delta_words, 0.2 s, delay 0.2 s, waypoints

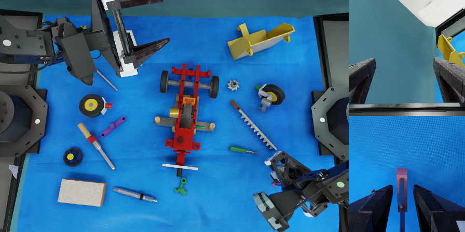R 287 646 -25, 0 100 0, -58 0 82, 22. L -21 367 255, 98 -4 22, 18 71 -68, 62. Camera 657, 1 97 23, 100 -1 0

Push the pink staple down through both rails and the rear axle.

R right 0 tipaway 0 close 1 L up 1 tipaway 0 open 1
